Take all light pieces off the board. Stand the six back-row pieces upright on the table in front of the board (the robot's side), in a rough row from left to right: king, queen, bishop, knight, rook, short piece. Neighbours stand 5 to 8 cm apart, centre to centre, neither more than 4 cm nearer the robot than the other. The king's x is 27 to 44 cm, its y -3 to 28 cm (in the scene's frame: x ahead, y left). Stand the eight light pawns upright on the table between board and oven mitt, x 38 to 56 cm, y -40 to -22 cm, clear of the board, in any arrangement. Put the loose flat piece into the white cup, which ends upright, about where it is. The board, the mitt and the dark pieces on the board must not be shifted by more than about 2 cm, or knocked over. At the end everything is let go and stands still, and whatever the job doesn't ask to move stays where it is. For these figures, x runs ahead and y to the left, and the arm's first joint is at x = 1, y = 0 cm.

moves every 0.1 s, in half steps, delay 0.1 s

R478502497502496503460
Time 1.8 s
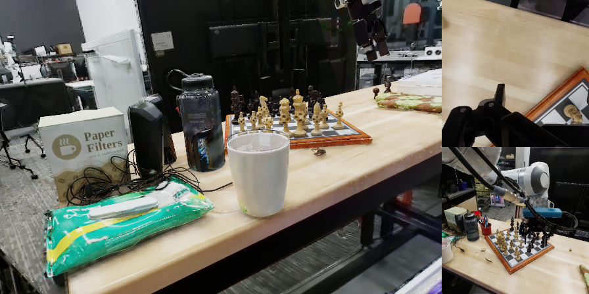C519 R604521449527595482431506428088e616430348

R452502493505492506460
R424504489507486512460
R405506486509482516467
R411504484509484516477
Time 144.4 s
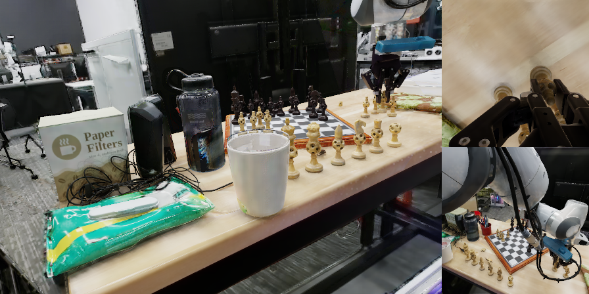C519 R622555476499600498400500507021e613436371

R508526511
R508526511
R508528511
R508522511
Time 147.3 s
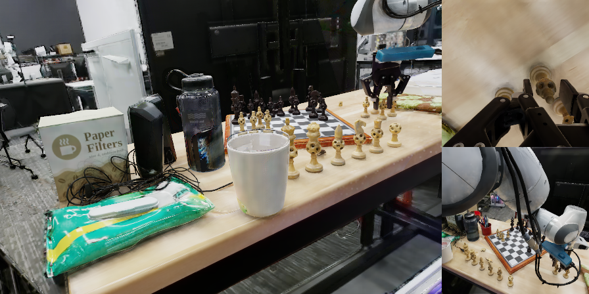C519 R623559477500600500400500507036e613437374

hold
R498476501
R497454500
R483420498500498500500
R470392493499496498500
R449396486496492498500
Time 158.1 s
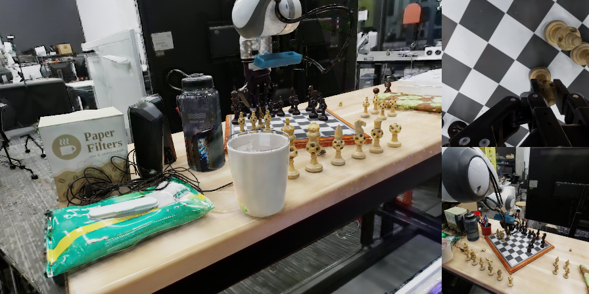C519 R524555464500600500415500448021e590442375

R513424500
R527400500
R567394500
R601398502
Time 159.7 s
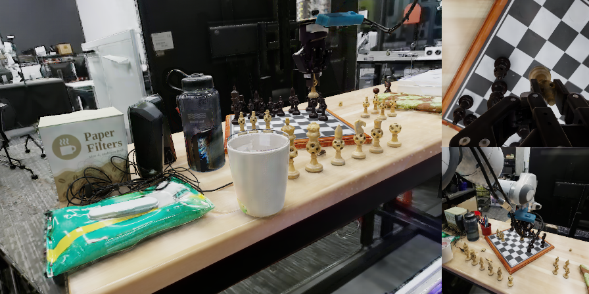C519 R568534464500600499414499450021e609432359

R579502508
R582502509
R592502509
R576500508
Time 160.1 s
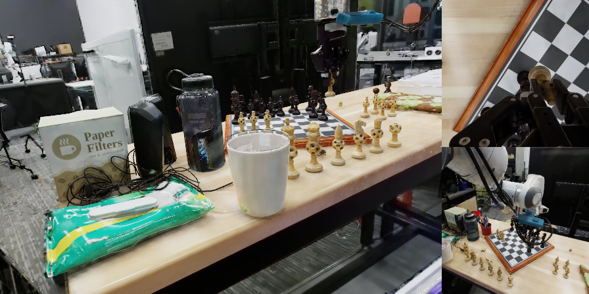C519 R578535464500600498414499450021e612432356

R579500508
R582500509
R591502512
R577500512
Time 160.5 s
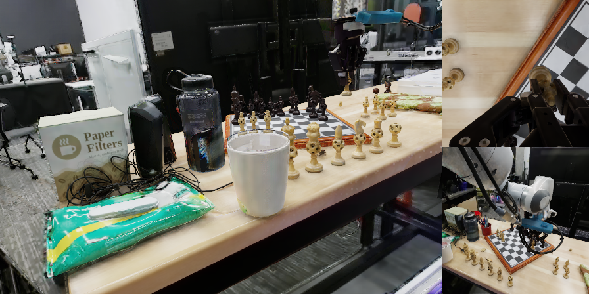C519 R590535464499600498414499450021e615431354

R580502513
R583502510
R593504510
R578502511
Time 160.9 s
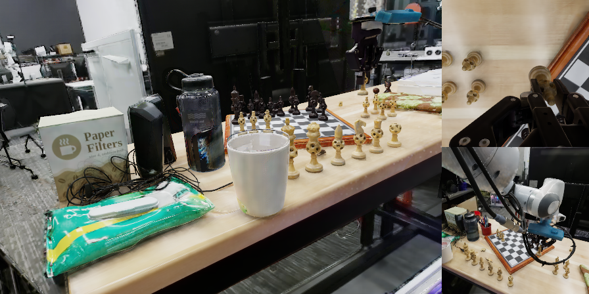C519 R602536464499600498414498450021e617431353

R580508513
R581514512
R591522512
R577518512
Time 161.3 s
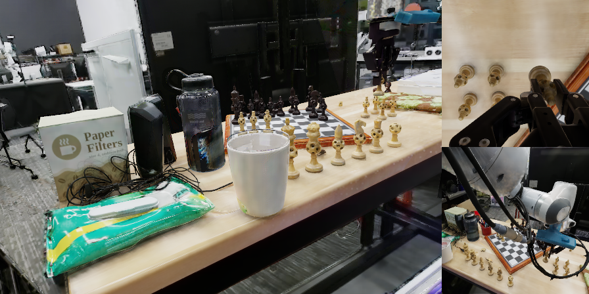C519 R613538464499600499414498450021e619431353

R572532513
R568548517
R564556519
R553566520
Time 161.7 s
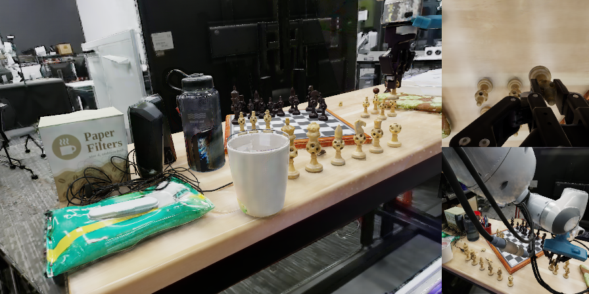C519 R625543463498600499414498449021e620431354

R538564521
R526558521
R518550521
R514534522
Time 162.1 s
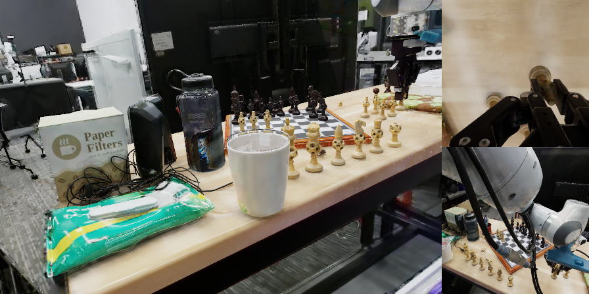C519 R628552463500600499414499449021e619432358

R513528520
R511524522
R510524520
R512526519
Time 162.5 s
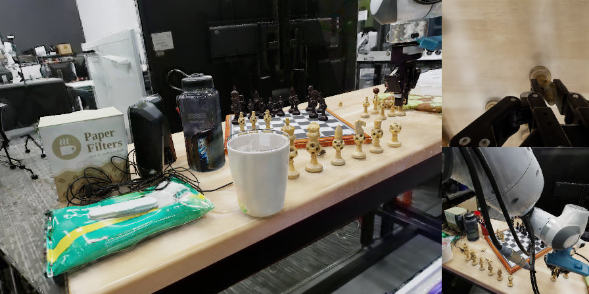C519 R629555463500600499414499449021e618432360

R512526519
R513526520
R511522522
R511516522
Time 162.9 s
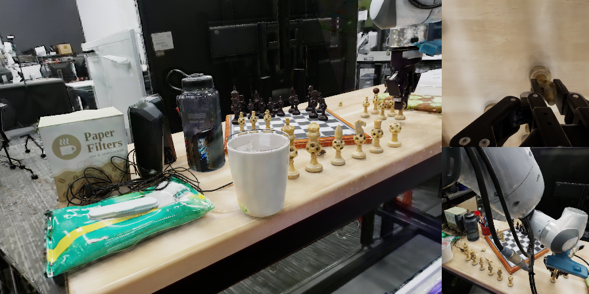C519 R629557463500600499414499449021e618433361

R510510520
R510508520
R510506520
R510506517
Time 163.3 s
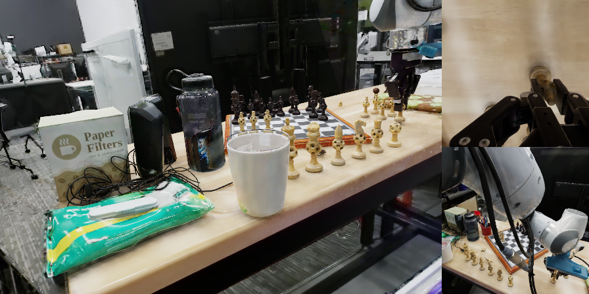C519 R629558464499600500414499448021e617433363

R506504515
R501500512
R499498508
R496498505
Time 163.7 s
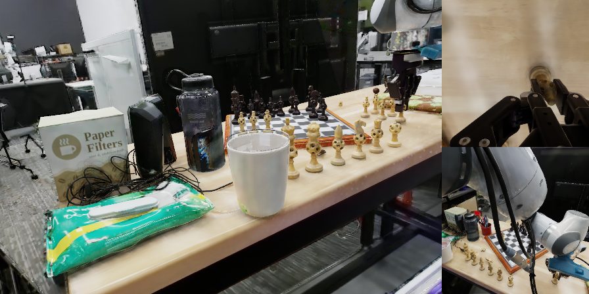C519 R630559465500600500415500448021e617433364

hold
hold
hold
R500498497
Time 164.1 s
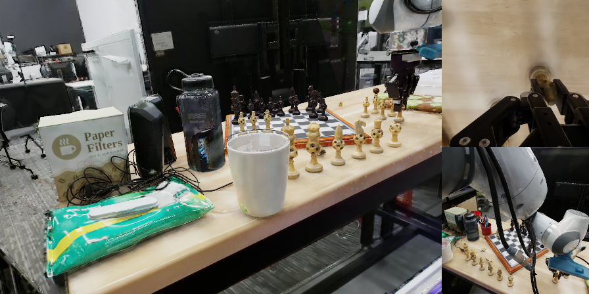C519 R630559466500600501415500448021e617433365

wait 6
R499500496498502501515
R499502496498502501515
R499502496498502501515
R500502497499500498508
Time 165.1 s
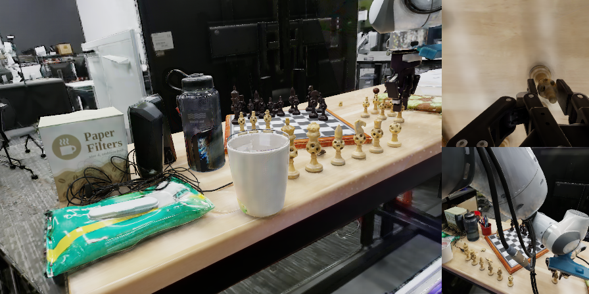C519 R630559466499600501414500448032e617433365

R500502497
R500502497
R500478497
R500454497
R485420496
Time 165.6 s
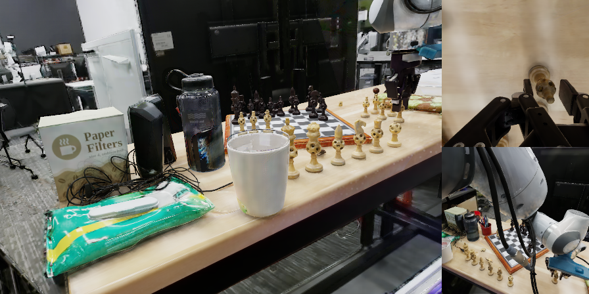C519 R630559466499600500415499448036e617433364

R470392493502498499500
R443398488
R427414482502496499500
R416434478
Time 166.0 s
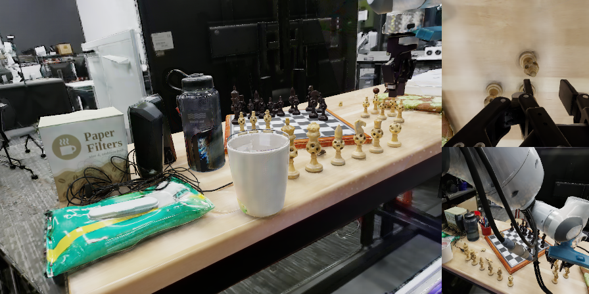C519 R625546466499600500415499447036e618432358

R436460481500496497500
R432476483500496497500
R430486483500496497500
R418490481502494496500
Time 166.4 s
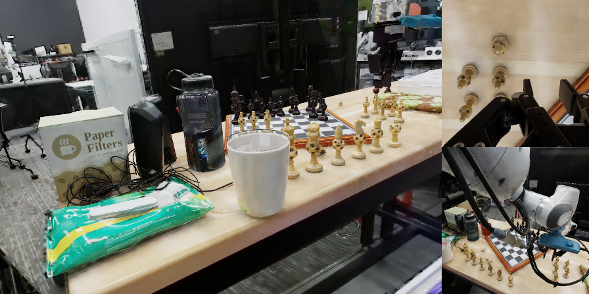C519 R613540464498600500417498444036e618431353

R431492482
R427496480502496496500
R426498478500496497500
R418502474500496497500
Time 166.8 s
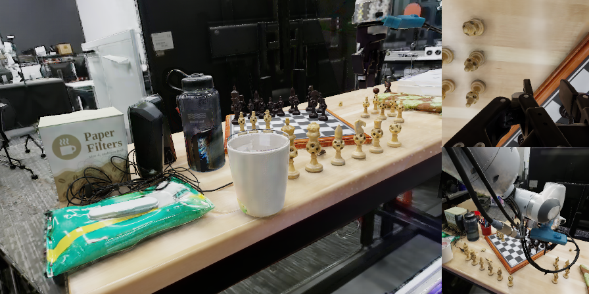C519 R600539463498600500419499441036e616431353

R433502478
R429502476500496497500
R426504478
R415504476502496499500
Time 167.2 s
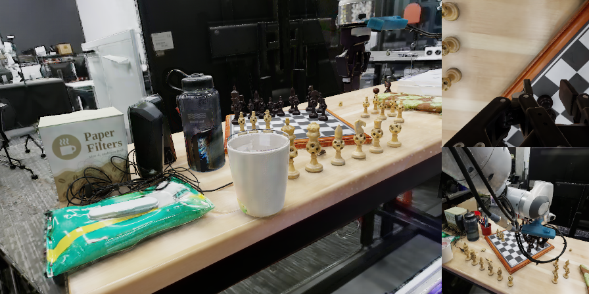C519 R590539461499600499421499439036e615431352

R428506481
R425506484502496499500
R422508486
R410510487502496499500
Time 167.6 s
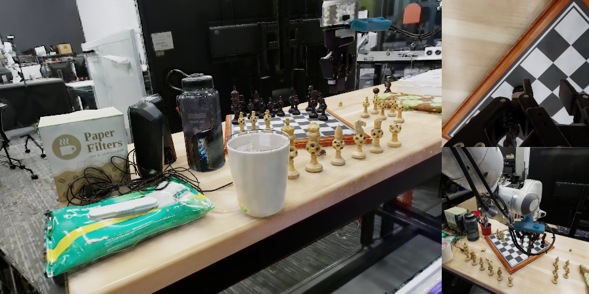C519 R578539458500600499423499436036e614431352

R425510494
R420508497501498502500
R416508501501498502500
R404508499501496502500
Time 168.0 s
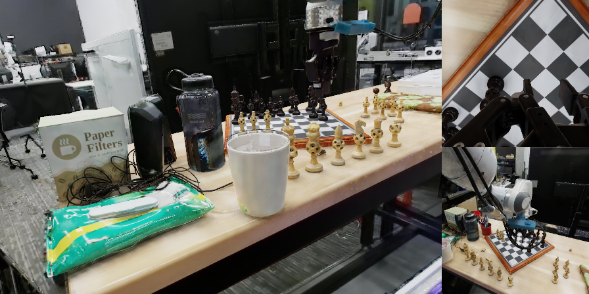C519 R567540455500600499425500434036e611431353

R418508501
R414508499
R412508499501498502500
R403508498501496502500
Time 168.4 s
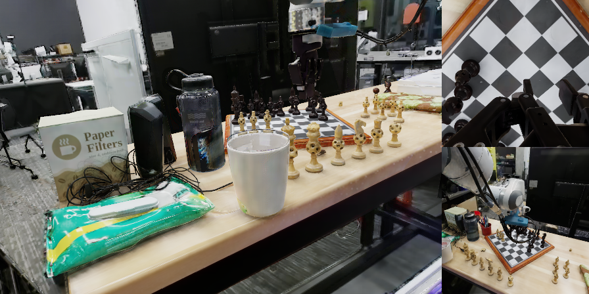C519 R554541453500600499427499432036e608432356

R421508502
R423508500
R428508501500500500500
R428506501500500500500
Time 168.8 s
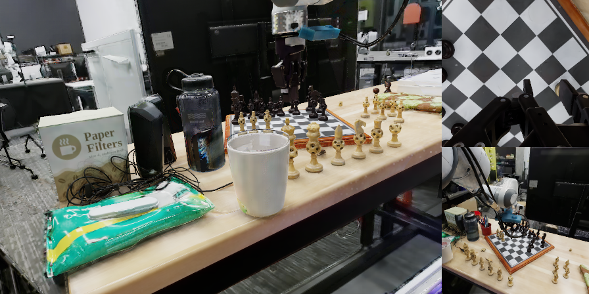C519 R544541452500600499429499430036e605433358

R434506499500498500500
R443506500
R453504500
R461504502
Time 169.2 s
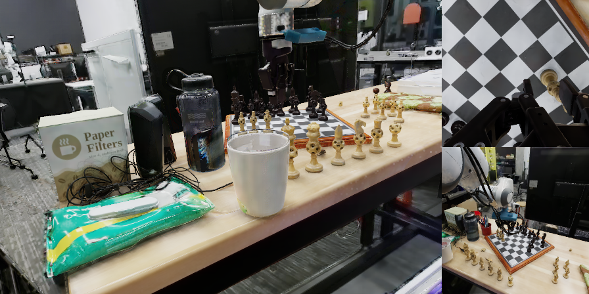C519 R536542451500600500431499428036e602434361

R467502500
R470502500500502500500
R472502499
R470502497
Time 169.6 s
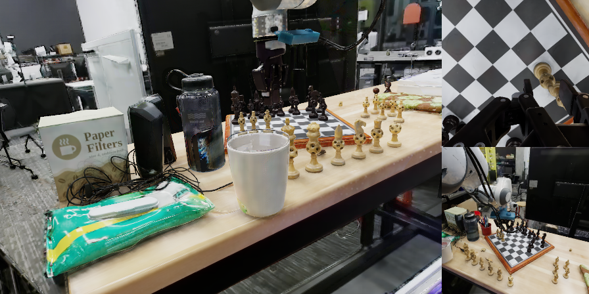C519 R532542451499600500431499428036e600434362

R473502498500500500500
R479502498
R484502499
R488502501
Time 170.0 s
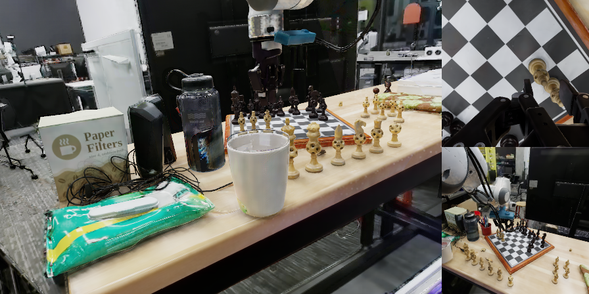C519 R529542451499600500432499427036e599435363

R491502502
R493502500
R496502501
hold
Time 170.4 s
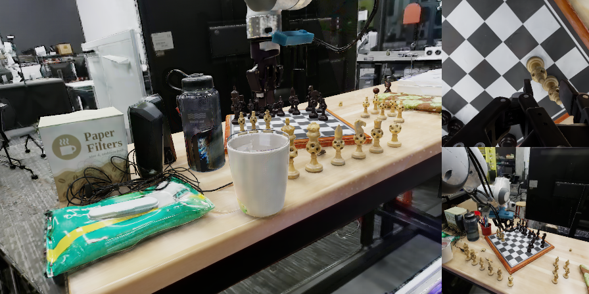C519 R528542451499600500431499427036e599435363

hold
hold
hold
hold
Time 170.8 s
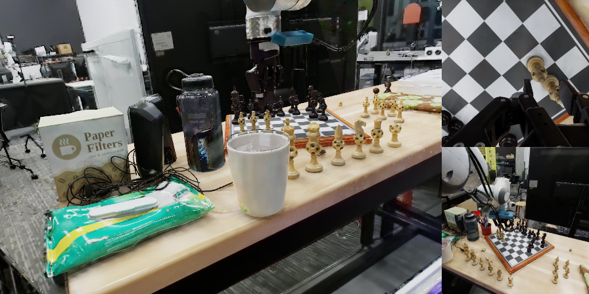C519 R528542451499600500431499428036e598435363

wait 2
R499516498
R500532500
R500544500
R500548500
R500546503
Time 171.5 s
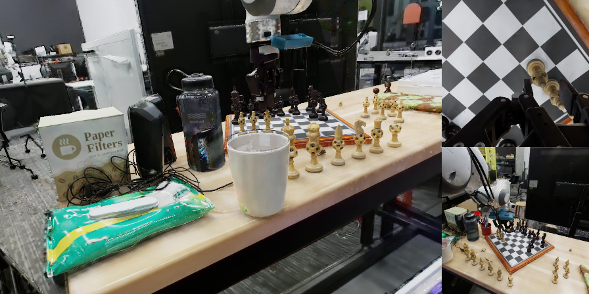C519 R528546451501600498431499428036e597436365

R498540504
R498532504
R500528503505500504500
R498526501505500504500
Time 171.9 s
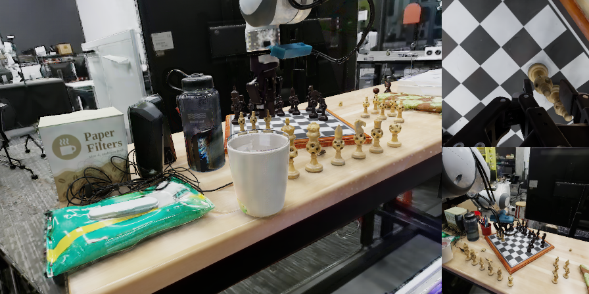C519 R528551451501600497431499428036e596437367

R498526501505500504500
R498526501505500504500
R500520503505500504500
R500516503505500504500
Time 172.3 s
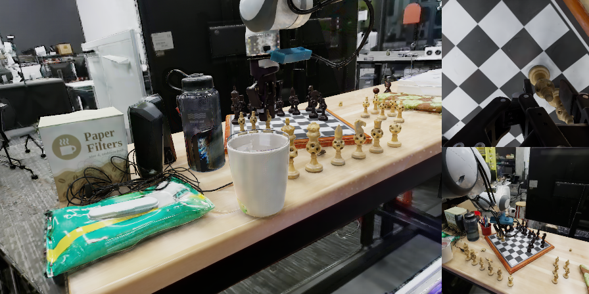C519 R528553451501600497431499428036e595437368

R500510503505500504500
R500508503505500504500
R500506503505500504500
R500506503505500504500
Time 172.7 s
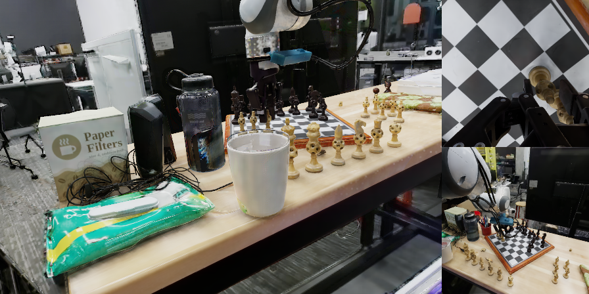C519 R528554451501600498431499428036e595438368

R500506500505500504500
R502504499
R503500498
R503496498
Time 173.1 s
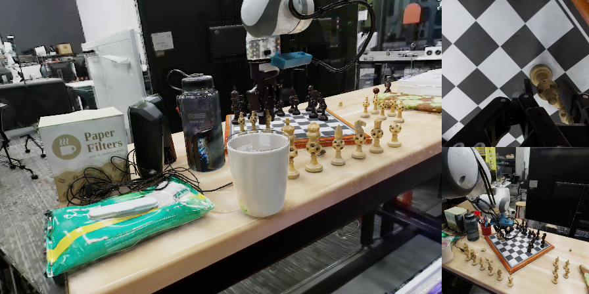C519 R528555451500600499431499428036e595438368

R503494498
R503492498
R503494498
R503496498
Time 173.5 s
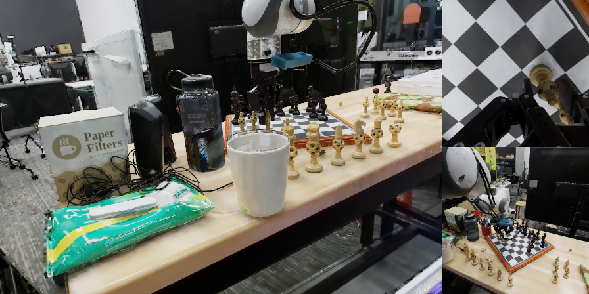C519 R528555451499600500431499428036e595437368

hold
hold
hold
hold
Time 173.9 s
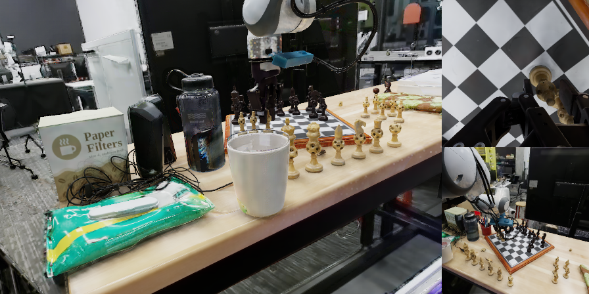C519 R528555451499600500431499428036e595437367

hold
R500500503500500500465
R500500503500500500465
R500500503500500500467
R500500503500500500478
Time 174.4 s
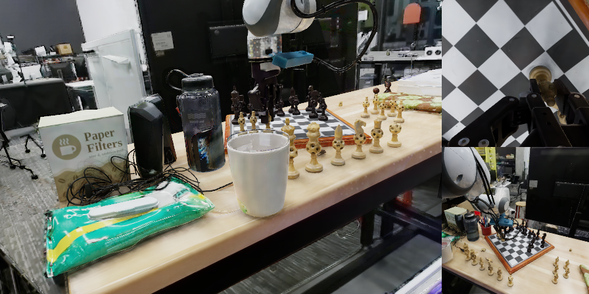C519 R528555451499600500431499428022e595437367

R500502503500500500479
R500502503500500500479
R500502503500500500479
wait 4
R500480503
R500460503
R509428506
R521400504
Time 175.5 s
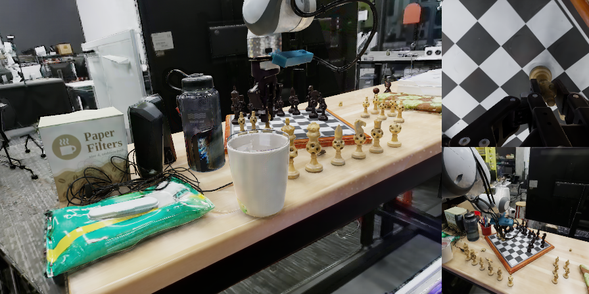C519 R528553452499600501431500428021e596437366

R555386514498494497490
R582384523498490497490
R599410528498488497490
R603436528496486498490
